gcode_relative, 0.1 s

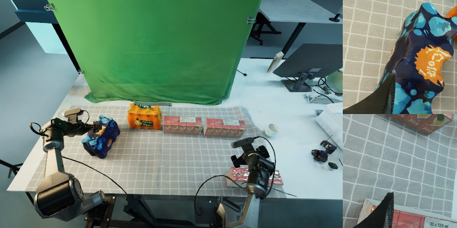R 215 -398 205, 54 -25 -80, 21 -88 42, 99. L 307 380 217, 53 -10 -84, 12 -97 20, 98. Camera -103 -32 890, 62 0 -78, 4 -100 3

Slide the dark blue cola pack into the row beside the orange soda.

T2 G91 G1 X8.8 Y0.8 Z-5.9 A0.3 B-0.7 C-5.1 S98.5
